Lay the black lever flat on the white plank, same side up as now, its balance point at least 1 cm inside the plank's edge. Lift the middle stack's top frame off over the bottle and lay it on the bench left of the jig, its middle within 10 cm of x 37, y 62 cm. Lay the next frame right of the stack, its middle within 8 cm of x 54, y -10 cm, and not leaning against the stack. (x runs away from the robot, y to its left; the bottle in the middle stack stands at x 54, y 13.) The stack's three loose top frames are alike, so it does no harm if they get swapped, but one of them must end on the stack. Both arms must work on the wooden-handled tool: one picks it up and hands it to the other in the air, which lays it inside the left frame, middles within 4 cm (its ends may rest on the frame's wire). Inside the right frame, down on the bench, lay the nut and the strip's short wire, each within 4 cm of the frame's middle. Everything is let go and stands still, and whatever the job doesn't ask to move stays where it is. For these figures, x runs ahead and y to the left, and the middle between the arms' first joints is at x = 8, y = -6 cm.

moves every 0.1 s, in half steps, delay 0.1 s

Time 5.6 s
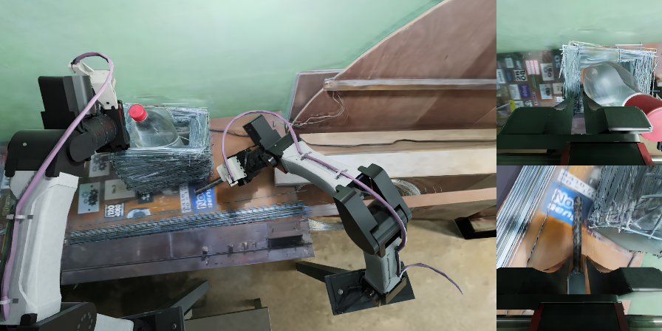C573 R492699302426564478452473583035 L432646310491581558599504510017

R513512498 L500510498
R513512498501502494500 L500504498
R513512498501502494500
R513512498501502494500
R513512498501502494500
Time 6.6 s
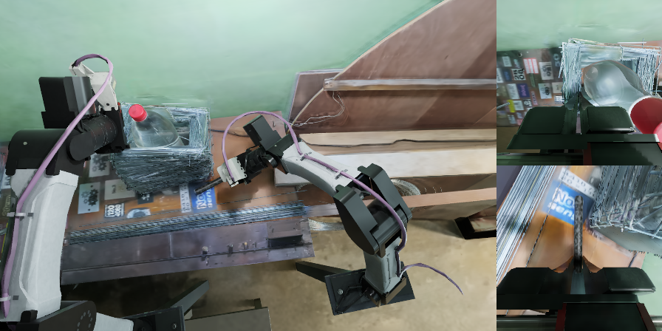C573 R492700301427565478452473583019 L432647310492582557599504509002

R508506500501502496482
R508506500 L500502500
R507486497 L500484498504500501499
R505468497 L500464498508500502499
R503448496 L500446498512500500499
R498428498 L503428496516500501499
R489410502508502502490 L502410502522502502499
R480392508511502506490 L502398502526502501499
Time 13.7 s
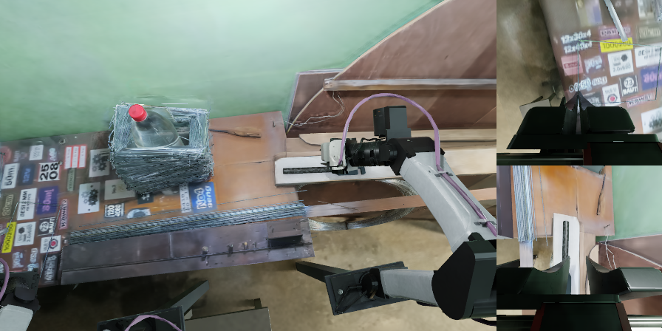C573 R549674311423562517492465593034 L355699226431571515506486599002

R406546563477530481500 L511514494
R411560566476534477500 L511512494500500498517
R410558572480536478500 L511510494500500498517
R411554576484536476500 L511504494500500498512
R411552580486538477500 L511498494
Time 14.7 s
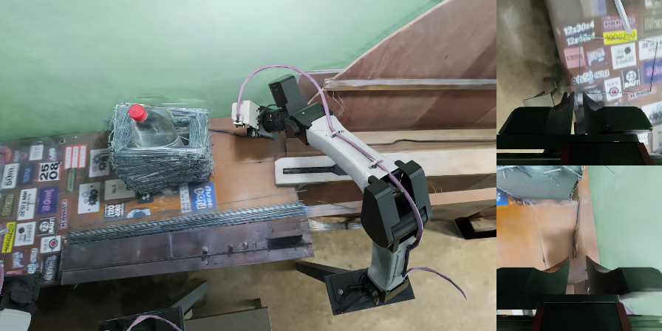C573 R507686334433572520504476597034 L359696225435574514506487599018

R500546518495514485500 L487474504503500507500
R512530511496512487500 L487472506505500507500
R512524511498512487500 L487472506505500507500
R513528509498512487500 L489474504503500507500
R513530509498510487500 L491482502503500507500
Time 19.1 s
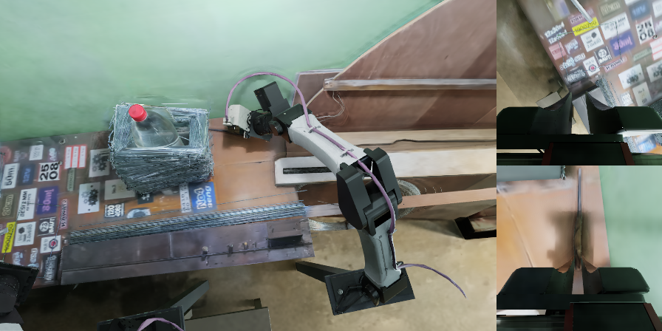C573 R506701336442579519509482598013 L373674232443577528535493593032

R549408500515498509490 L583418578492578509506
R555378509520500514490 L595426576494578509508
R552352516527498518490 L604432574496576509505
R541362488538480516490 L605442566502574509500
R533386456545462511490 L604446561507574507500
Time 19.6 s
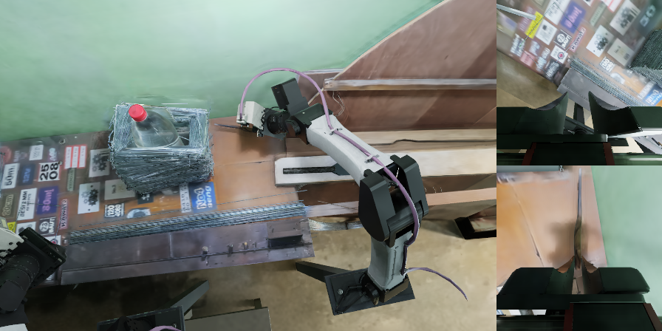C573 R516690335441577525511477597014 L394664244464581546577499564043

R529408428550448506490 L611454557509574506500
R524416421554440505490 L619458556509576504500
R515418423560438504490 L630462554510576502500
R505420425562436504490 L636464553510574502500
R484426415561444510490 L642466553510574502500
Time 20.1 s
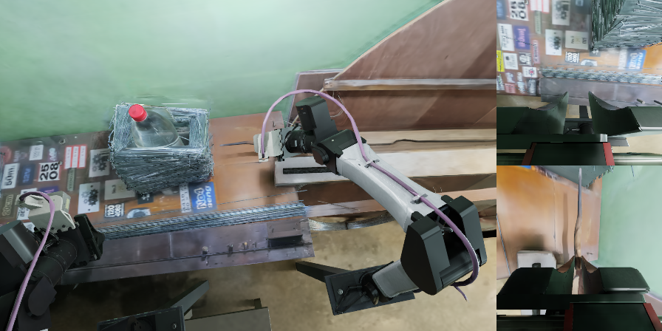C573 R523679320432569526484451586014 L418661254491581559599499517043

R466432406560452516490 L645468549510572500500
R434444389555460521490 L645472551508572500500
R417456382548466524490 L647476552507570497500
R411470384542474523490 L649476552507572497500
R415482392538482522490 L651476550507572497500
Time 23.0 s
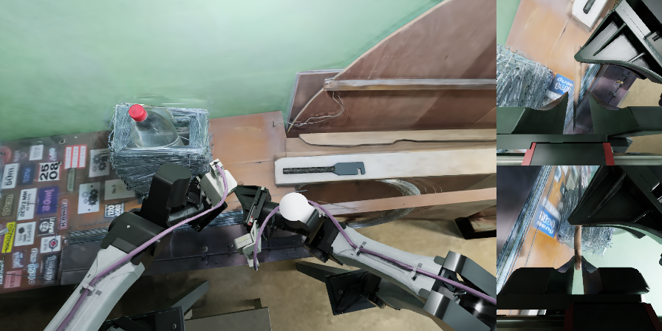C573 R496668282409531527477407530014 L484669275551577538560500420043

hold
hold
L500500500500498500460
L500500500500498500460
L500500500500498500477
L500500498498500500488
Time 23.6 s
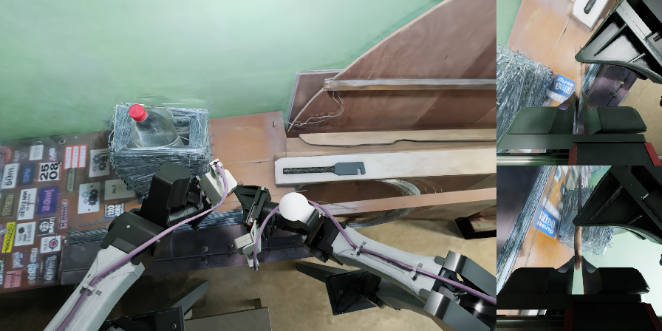C573 R496668282409531527477407530014 L484669275551577539560500420012

R500496500 L500502498500500500488
L500502498500500500488
R498498500502500502523
R498498502502500502523
R500500502500500500519
R502506500
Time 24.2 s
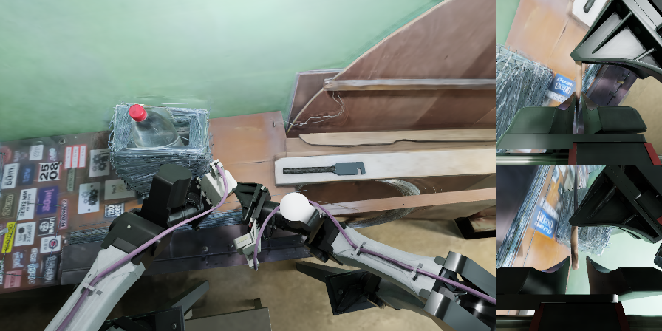C573 R495667282408530527478407529035 L484669275551577538560500420012

R524500493 L473498482
R546494485 L448498463
R556484487494506499500 L417492447
R558478493491514496500 L398488441
R545488501474530489496 L382484448508498502490
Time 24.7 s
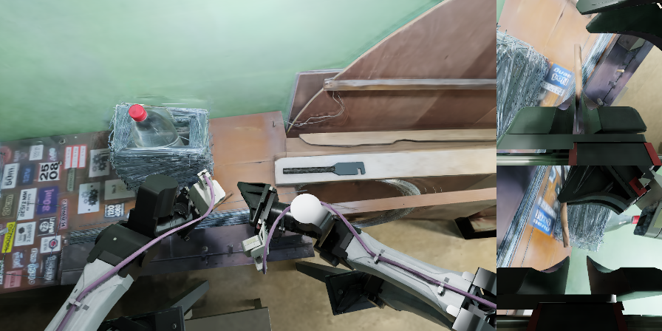C573 R501661280409529528480407531036 L473671267549579537562497422012

R532484514462546484500 L372482454512496502490
R516458532460560488494 L356484463514494503490
R509440536459566492500 L349486468515494505490
R504444542457570491494 L347486472517496505490
R495460546455572491500 L349486472519500508490
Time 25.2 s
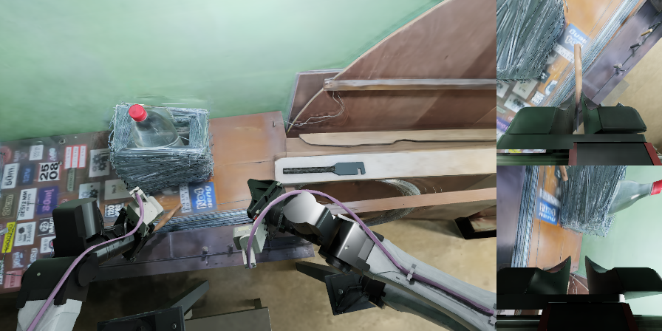C573 R506654282423549541481421558029 L444671257542580542573497432012

R488482542456568504500 L345486478523502509490
R486492538462568517500 L343484489524504511490
R486500530462566527500 L334482502527502516490
R482504527463564533500 L332484505527500518490
R478508526462564537495 L331490507524496521490
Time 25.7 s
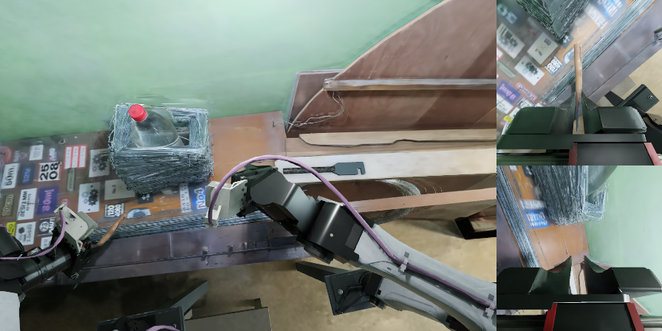C573 R502644290438555556519441579026 L407673250534579551582501443012

R475510526462564539495 L333496510520492520490
R470512527460566539495 L334502514518488520490
R468514526460564539500 L329508517518484520490
R464514528462566539500 L338516517515482519490
R464514528464566540500 L346522514513480517490
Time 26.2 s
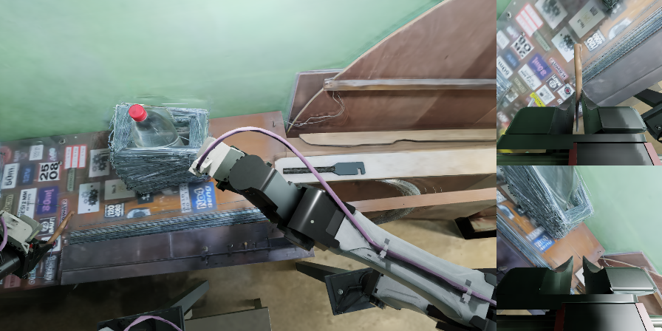C573 R497641295446554565557467575019 L376678251520578559587513453012

R464512529463566542500 L377532512510486510490
R464512529463566542500 L400540509507490504490
R463512531463566542495 L425548508506494501490
R463514533465566542495 L433550509507498504490
R464516536465566542500 L454526505505498503490
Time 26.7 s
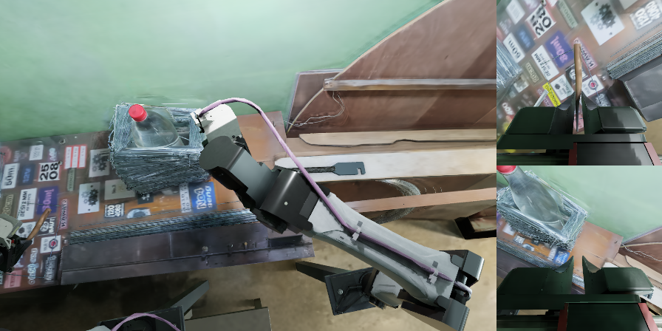C573 R489638300459557571588506547015 L355692253512577563590518461012

R466520536467568542500 L467502504505500503490
R468526537467568542500 L473482505507500505490
R472530537467568542500 L475478505507500507490
R475542544475554532500 L479484502507500505490
R476552550484540521500 L479484502507500505490
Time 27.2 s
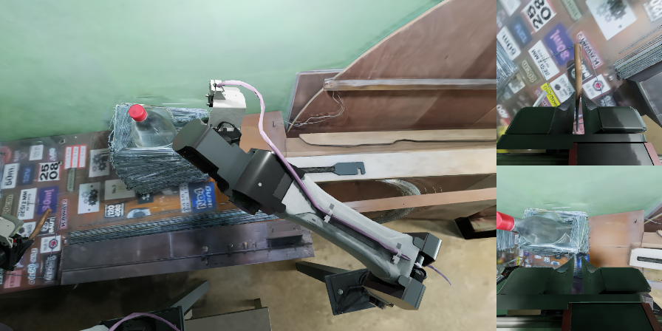C573 R483638304468562571593535512015 L353694253512577563590518461012

R486570548491524506500 L481486502505500505490
R491582545495514497500 L489490502
R498572532497508493500 L496496501
R507572518494506487500
R508568510493504484500
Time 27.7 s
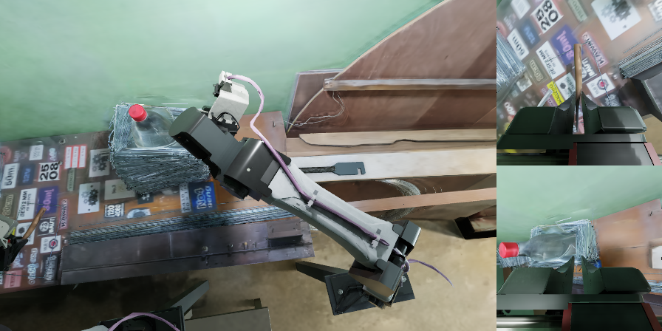C573 R479641311469561573589546499015 L351692254510576565590521461012

R506562509495502485500
R506562509495502485500
R506562509495502485500
R506554509494502487500
R507532507498502491500
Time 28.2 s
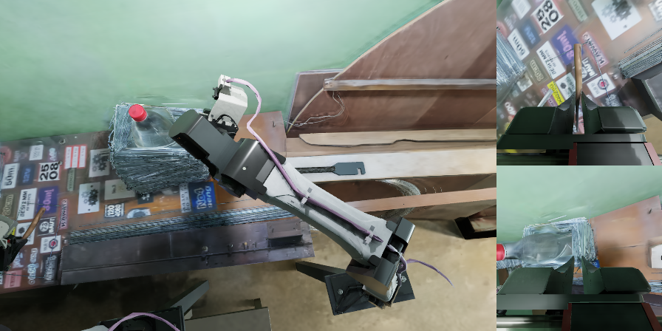C573 R479648311472564571591542497015 L350692254510576565590521461012

R505510503
R504498501
R502494500
R502494500
R500494500
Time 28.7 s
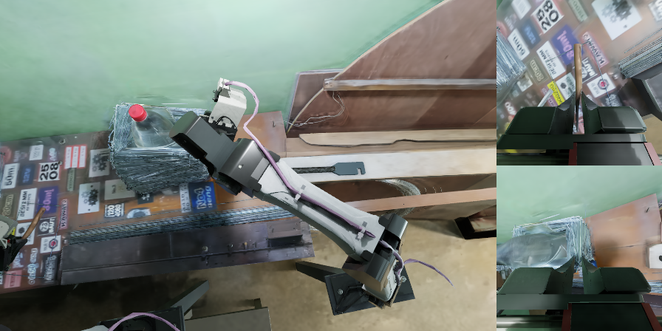C573 R480650312474565571591541496015 L350692254510576565590521461012

R500494498
R500494498
R500494498
R500494498
R500496498
R500496498
R500496498
R500496500
R500496498
R500496500
R500496500
R500494500
R500494500
R500494498500500500494 L502514500
R502496498500500500494 L502528500
R502504500 L504542499
R500512500498500498500 L513552494
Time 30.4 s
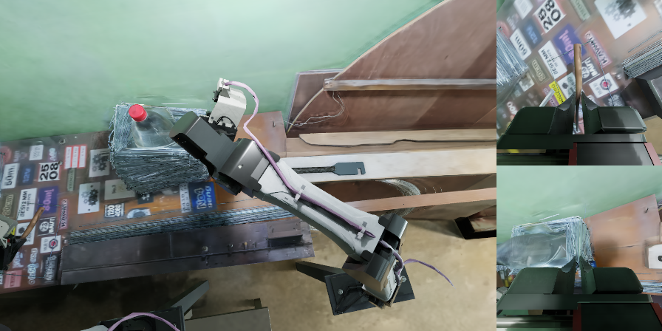C573 R480650312474565571592540496008 L348693255508575566589524462012

R500520502 L522548492498500491490
R498522502497500495500 L522540492498500491490
R498528502497500495500 L518526493
R498530502495500493500 L518520493
R498530502495500493500 L518518493
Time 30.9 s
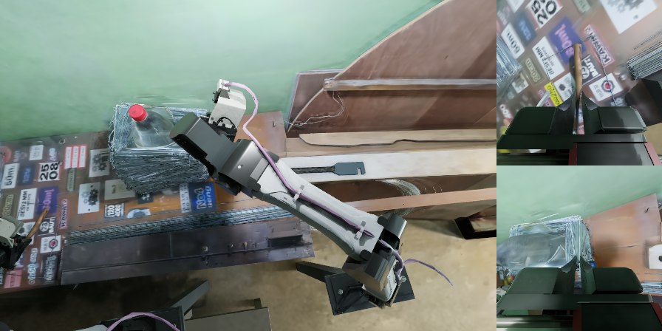C573 R480651312474565571592540496008 L349698254509575565590522462012

R498528502495500493500 L518518493
R495528503497500495500 L517516495
R495526505 L517518495
R495522503 L515512497
R495516503 L508506500
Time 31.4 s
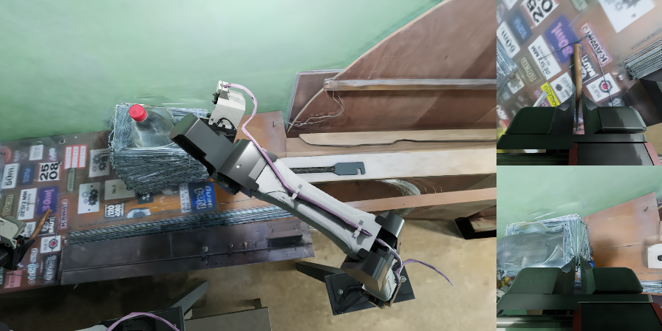C573 R480654312476567570593538496008 L351700253510576565590521461012

R497506504 L504502501
R496504501
R498504502
R498504502
R498504500
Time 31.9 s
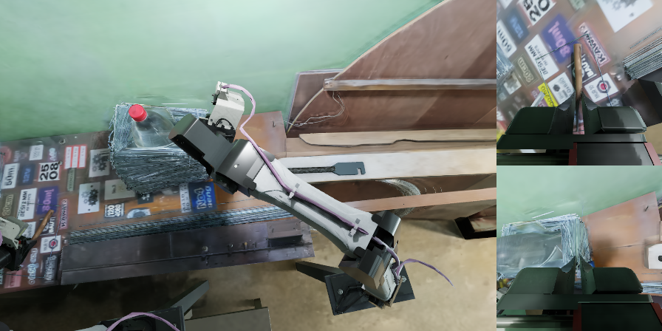C573 R480654312476567571593537496008 L351700253511576565590520461012

R498504500
R498504500
R498504500
R498504500
R498504500
R498504498
R500504498
R500504498
R500504498
R500504498
R500504498
R500504498
R500504498
R500504498
R500504498498500500492 L500500500500500500515
R500506498498500498492 L500500500500500500515
R500504498 L500494500500500502512
R500504498 L500490500
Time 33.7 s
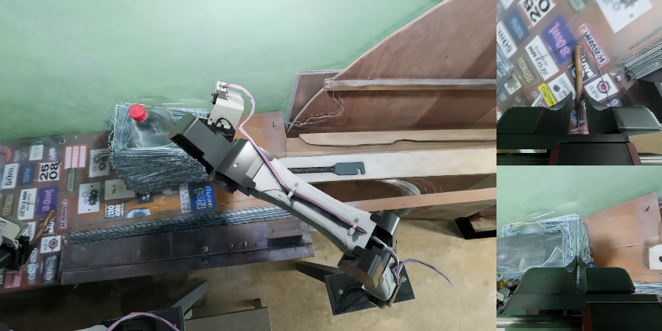C573 R479654312476567571593538496001 L351700253511575565590520461026

R500506498 L500466500
R500506498 L498444498
R500496498500500500499 L496436532502488498500
R503486496502500502499 L484426570504476501500
R505470497503500505499 L488422600505462493500
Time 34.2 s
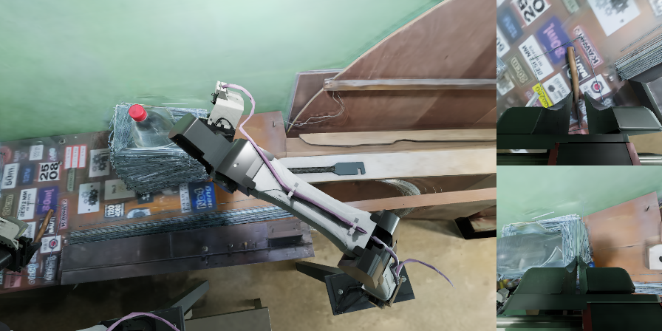C573 R479654312476567571593538496001 L353698255512575565592515465026

R507454495505500507499 L502426613503454484500
R510434492508500512499 L503432609502448480500
R514416491509500516499 L499436606500442478500
R516404489511500516499 L497446606500446480500
R518394489513500519499 L495458607500450482500
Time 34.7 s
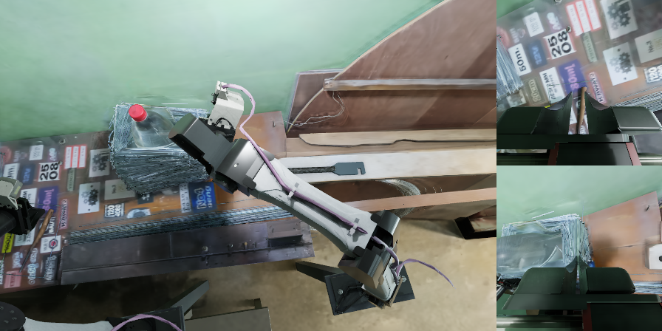C573 R480653312476567570592538496001 L356690279504573569599505488026

R518398493513502519499 L494482605496464487500
R515408495513502517499 L494506603496474491500
R513420494511502514499 L490520602495482495500
R513426496511502514499 L488520604496486499500
R513424496511502514499 L486516601497488504500
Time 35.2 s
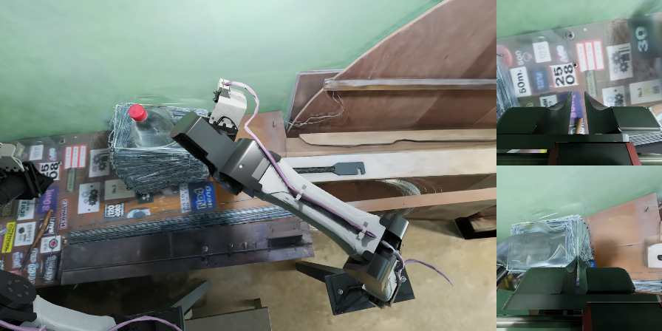C573 R480650311474566570592540497001 L357692300502573568600497499026

R513426496511502514499 L487512597499488506500
R511430498510502512499 L485502566501490506500
R508450500508502510499 L483492535501490506500
R505476503505502503499 L481486515501492506500
R501492504 L479482514501492506500
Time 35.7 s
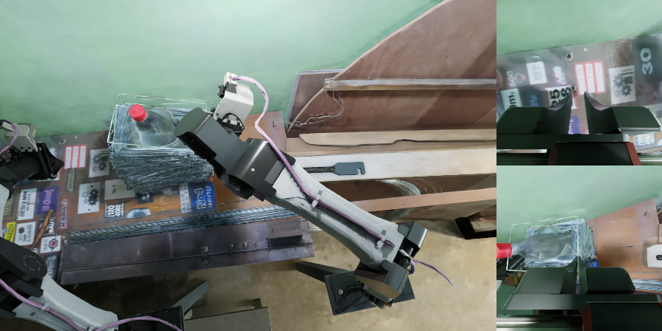C573 R481641310470561573589545498001 L358696311502574568600497501026

R501500504 L479482512501494506500
L479484512501494506500
L489492506499496506500
L494500501
hold
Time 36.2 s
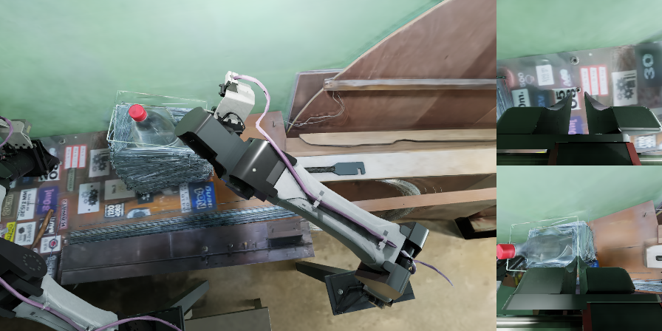C573 R482640311471561574589545498001 L355694312498573568600500504026

hold
L504498503
L504498503
R498506500 L504498503
R500508500 L504498503
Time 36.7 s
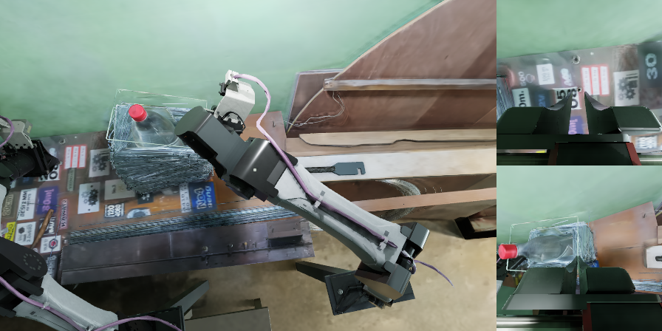C573 R482640311471560574589546498001 L355694312497574568600500504026

R500508500
R500508500
R498508500
R500508500
R500508500
R500508500
R498508500
R500508500
R500506500
R500506500
R500506500
R502484502505498515499 L500512502
R503462505512498531499 L500524502
R518442500515496540499 L500538502
R533410498517494548499 L502550500
R563412502513492537499 L507552495
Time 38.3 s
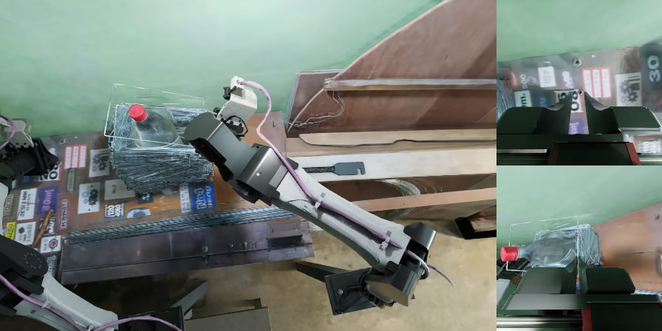C573 R481639314461548579580560503001 L354696314496572569600502504026

R587438503506490522499 L510548490495500495500
R614470510503488507499 L513538486495500495500
R628484513502486502499 L513532486495500495500
R638490513502484500499 L513530486495500495500
R636488513504480501499 L513528488495500495500
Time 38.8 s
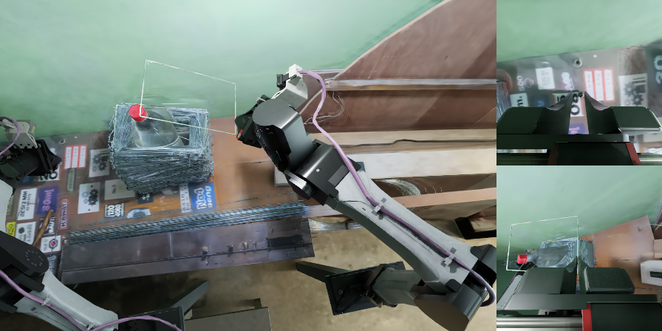C573 R507637321461546580577563502001 L354698314496572569600502504026

R624508510506478501499 L511528488495500495500
R610530510506476499499 L510524490
R580576506504476493499 L505516493
R556606507502476488499 L503508496
R528630503503478486499
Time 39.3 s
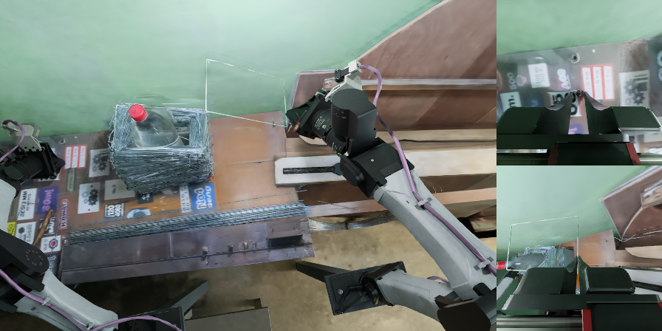C573 R532649328459545579579561506001 L355701313497574568600500504026

R515646509501480484499
R505654505496484477499
R501644504498488471499
R493622505503492462499
R490610508507496454499
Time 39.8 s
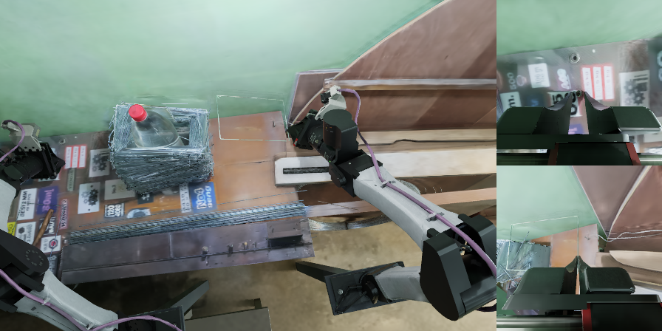C573 R535679332461551577587548512001 L355701313497574568600500504026

R487598506507496454499
R493586505508498459499
R498564508508500469499
R497552505507502477499
R498532502505500485499
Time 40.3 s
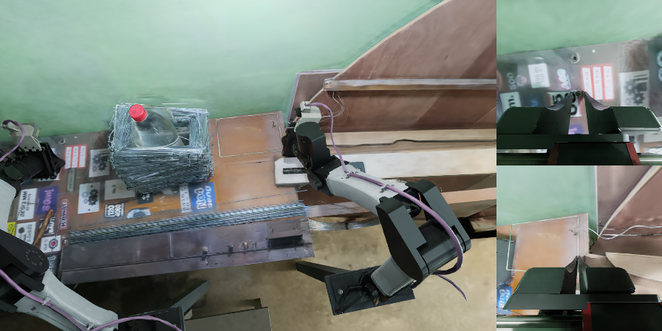C573 R532698332473557577596525515001 L355701313497573568600500504026

R498516502504500493499
R496500501
R494498499
R494498499
R493498496
